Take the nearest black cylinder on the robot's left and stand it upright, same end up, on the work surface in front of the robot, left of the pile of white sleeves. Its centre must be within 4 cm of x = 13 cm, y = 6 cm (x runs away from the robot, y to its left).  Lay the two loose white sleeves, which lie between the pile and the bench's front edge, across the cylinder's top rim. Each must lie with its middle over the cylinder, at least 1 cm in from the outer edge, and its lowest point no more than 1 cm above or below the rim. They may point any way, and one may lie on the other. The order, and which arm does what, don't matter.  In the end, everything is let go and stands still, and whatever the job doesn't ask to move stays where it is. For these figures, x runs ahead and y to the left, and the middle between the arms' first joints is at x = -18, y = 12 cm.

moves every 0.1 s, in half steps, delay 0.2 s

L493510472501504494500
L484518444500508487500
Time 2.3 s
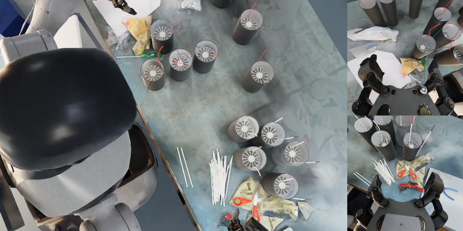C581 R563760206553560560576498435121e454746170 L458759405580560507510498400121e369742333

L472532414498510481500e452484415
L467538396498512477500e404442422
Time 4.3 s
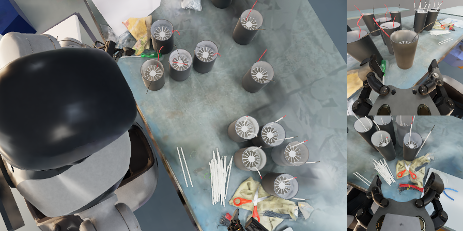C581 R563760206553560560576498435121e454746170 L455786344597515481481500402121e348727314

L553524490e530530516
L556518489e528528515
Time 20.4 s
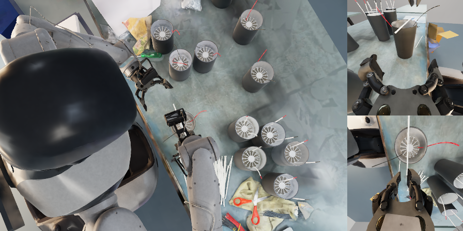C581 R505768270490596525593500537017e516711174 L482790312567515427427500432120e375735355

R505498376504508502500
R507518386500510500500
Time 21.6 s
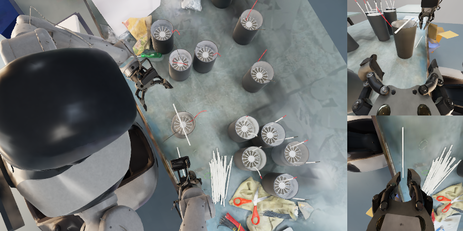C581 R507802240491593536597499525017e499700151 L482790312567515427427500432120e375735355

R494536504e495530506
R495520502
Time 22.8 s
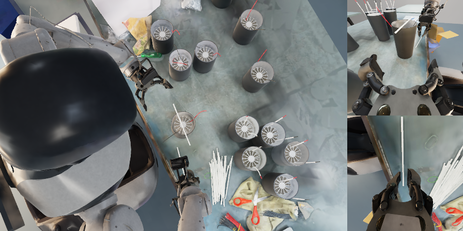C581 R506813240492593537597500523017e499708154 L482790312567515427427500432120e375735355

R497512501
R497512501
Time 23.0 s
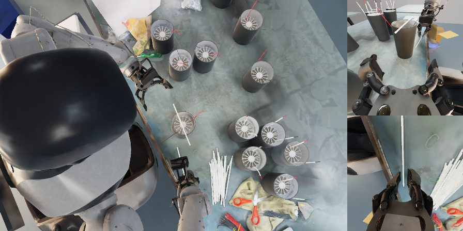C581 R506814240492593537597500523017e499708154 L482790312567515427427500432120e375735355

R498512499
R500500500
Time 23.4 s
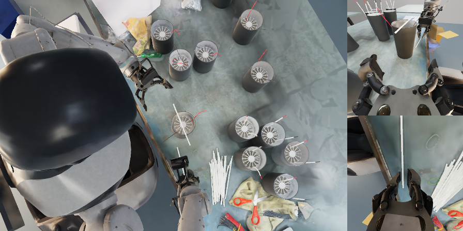C581 R507815241492592537597499523017e499709155 L482790312567515427427500432120e375735355

hold
R500502500500500500495
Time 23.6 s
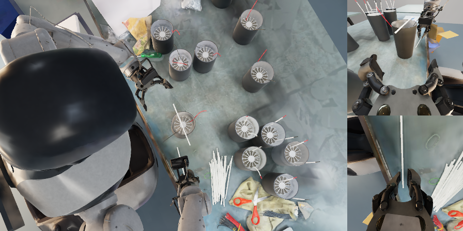C581 R507815241492592537597500523017e499709155 L482790312567515427427500432120e375735355

R500502500500500500495
R498502499500500500484
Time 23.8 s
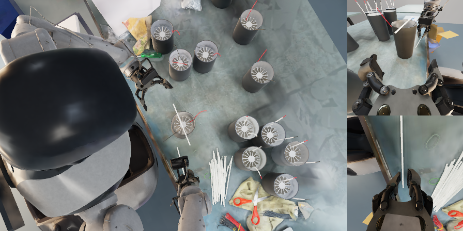C581 R507815241492592537597500523016e499709155 L482790312567515427427500432120e375735355

R498502499500500500487
hold
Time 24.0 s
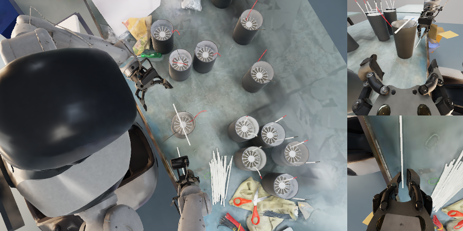C581 R507815241492592537597499523004e499709155 L482790312567515427427500432120e375735355

hold
hold
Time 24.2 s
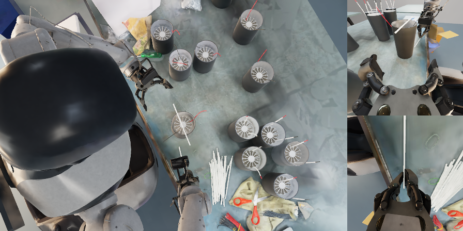C581 R507815241492592537597499523002e499709155 L482790312567515427427500432120e375735355

hold
R498472499
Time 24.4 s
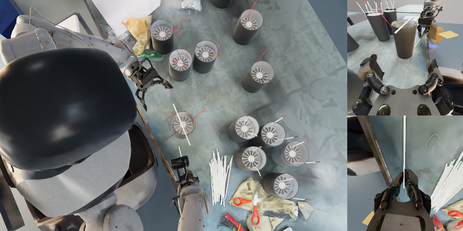C581 R507815241492592537597499523002e499709155 L482790312567515427427500432120e375735355

R498442499
R505452503
R508480502
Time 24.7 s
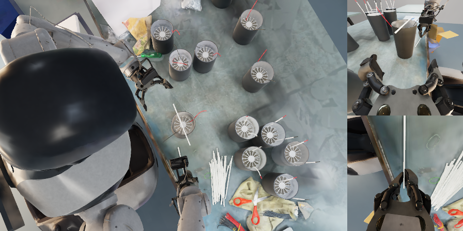C581 R506810240491592537597501523002e499707154 L482790312567515427427500432120e375735355

R503496499
hold
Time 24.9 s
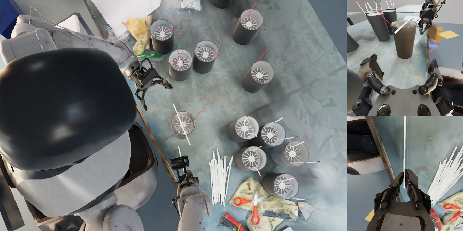C581 R506809241492592537597500523002e499705153 L482790312567515427427500432120e375735355

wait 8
R500468500
R500438500500496500498
R504404500501492498498
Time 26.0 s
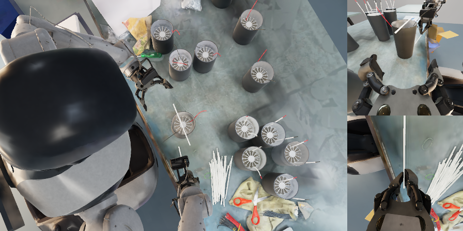C581 R506806240491592537597500523002e498703152 L482790312567515427427500432120e375735355

R505384498501492498498
R509378504500494496498
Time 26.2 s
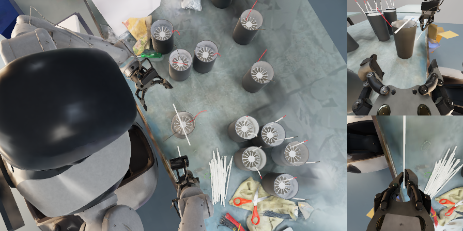C581 R506800241490592537597501525002e497700151 L482790312567515427427500432120e375735355

R510384507500494496498
R511406529502492496498
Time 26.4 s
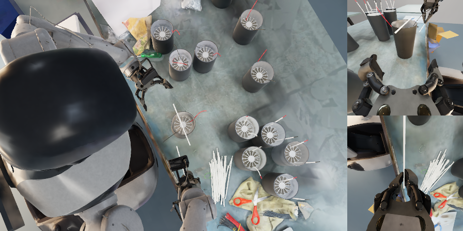C581 R506785241489593536596501528002e495693148 L482790312567515427427500432120e375735355

R513426548500494496498
R508452586501492498498
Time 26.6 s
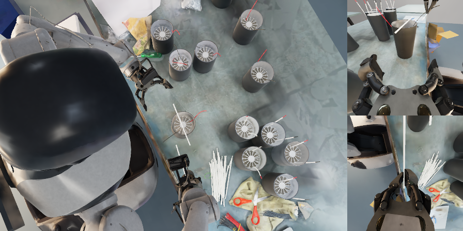C581 R506775242488593535595501530002e495691148 L482790312567515427427500432120e375735355

R509472613503490499498
R507490630504490500498
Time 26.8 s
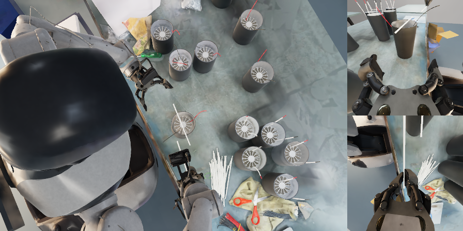C581 R507770249488593534595500532002e500696152 L482790312567515427427500432120e375735355

R508498634504490500498e565606619
R501512620504494502498e547588611
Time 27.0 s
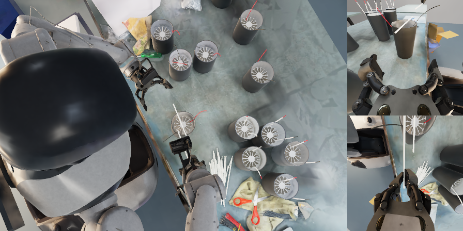C581 R508769257488593533594500534002e505703158 L482790312567515427427500432120e375735355

R497520605
R497534567
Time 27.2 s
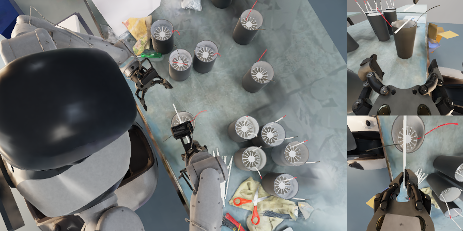C581 R510769273487593534593499537002e512714171 L482790312567515427427500432120e375735355

R497540545
R495536520
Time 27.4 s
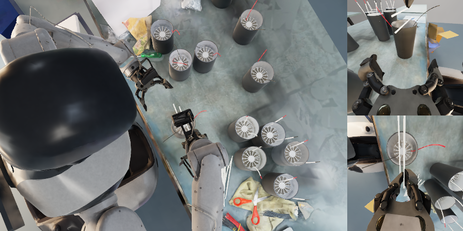C581 R510771278487593535593499537002e514718177 L482790312567515427427500432120e375735355

R494528508e507494508
R497516501e508488502
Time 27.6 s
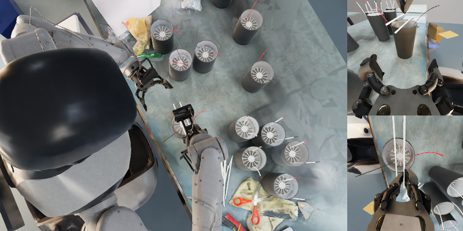C581 R510775282487593535593499537002e515720181 L482790312567515427427500432120e375735355

R504506497
hold
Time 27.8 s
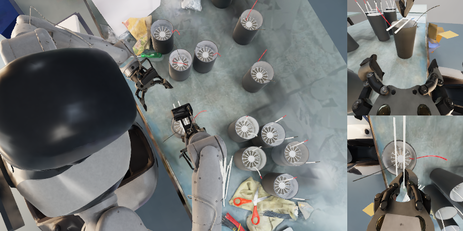C581 R509777283486593535593500537002e515720181 L482790312567515427427500432120e375735355

hold
hold
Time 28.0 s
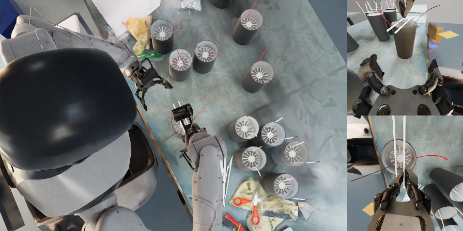C581 R509777283486593535593499537002e515719181 L482790312567515427427500432120e375735355

hold
hold
hold
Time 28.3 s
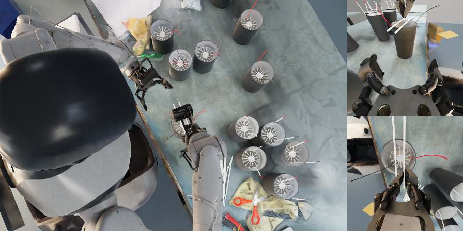C581 R509777283486593535593500537002e515719181 L482790312567515427427500432120e375735355

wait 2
R498500499500500500514
R498500499500500500511
R498500499500500500508
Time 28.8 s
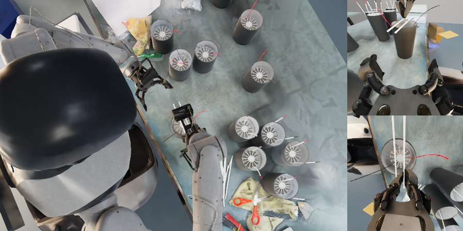C581 R510777283486593535593500537005e515719181 L482790312567515427427500432120e375735355

hold
hold
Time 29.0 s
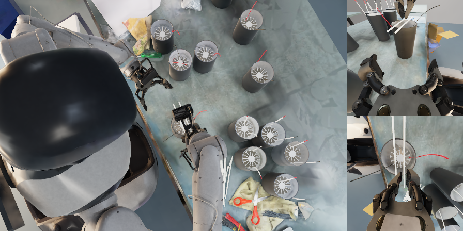C581 R510777283486593535593500537012e515719181 L482790312567515427427500432120e375735355

hold
R498480499
R500460500
R505432503
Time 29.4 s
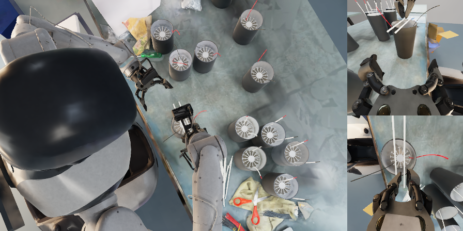C581 R509777282486593534593500537013e516719181 L482790312567515427427500432120e375735355

R505416503
R516414485504500497527e518446484
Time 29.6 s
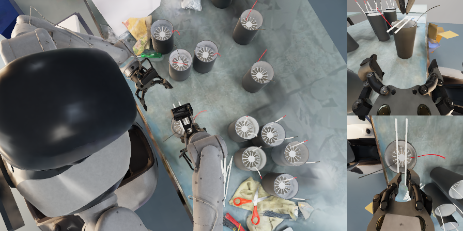C581 R508771282485593534593501537013e517717182 L482790312567515427427500432120e375735355

R522420466504500497527e510436465
R524454474500500496517
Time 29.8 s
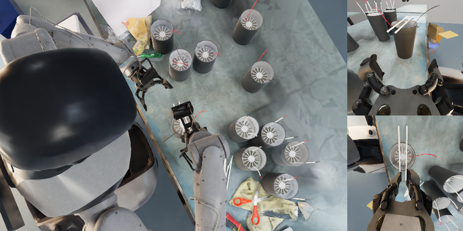C581 R508764282485593534593502537018e518714181 L482790312567515427427500432120e375735355

R512484493
hold
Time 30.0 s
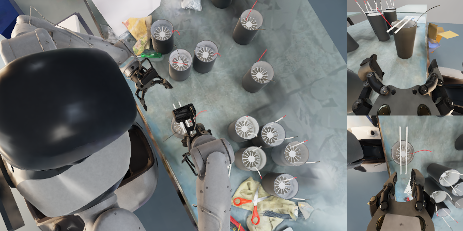C581 R510757279485593535593501537038e519709178 L482790312567515427427500432120e375735355

hold
hold
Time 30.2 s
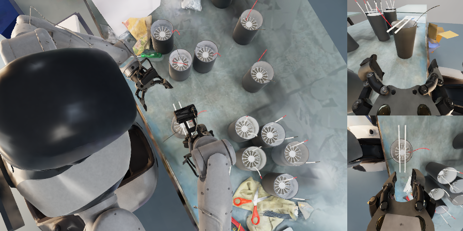C581 R511756278486593535593500537040e519708177 L482790312567515427427500432120e375735355

hold
hold
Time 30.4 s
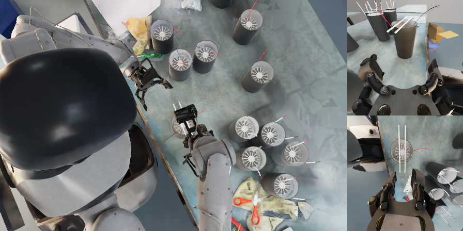C581 R511756278486593535593500537040e519708177 L482790312567515427427500432120e375735355

hold
hold
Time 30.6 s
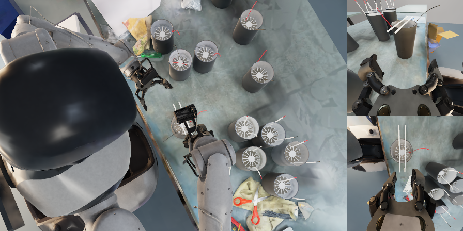C581 R511756278486593535593500537040e519708177 L482790312567515427427500432120e375735355

hold
hold
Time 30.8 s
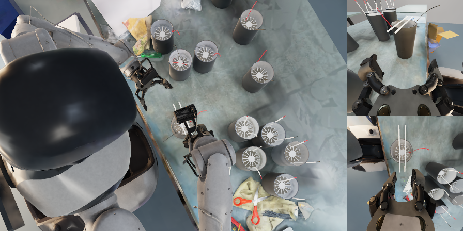C581 R511756278486593535593500537040e519708177 L482790312567515427427500432120e375735355

hold
hold
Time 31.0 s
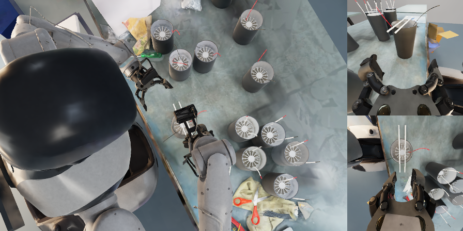C581 R511756278486593535593500537040e519708177 L482790312567515427427500432120e375735355

hold
hold
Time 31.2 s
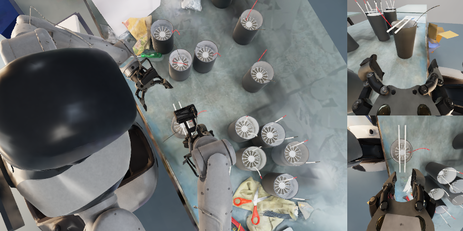C581 R511756278486593535593500537040e519708177 L482790312567515427427500432120e375735355

done
